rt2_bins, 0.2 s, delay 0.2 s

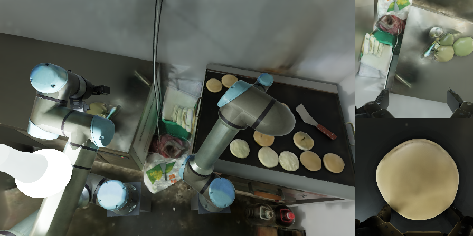R 532 -507 5, 0 0 -100, -15 -99 0, 88. L 375 294 434, 47 1 -88, -2 100 0, 88. Camera -84 -20 1094, 46 -3 -89, -2 -100 2

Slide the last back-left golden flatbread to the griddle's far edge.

0 137 127 128 128 128 128 0 128 128 128 128 128 128 0
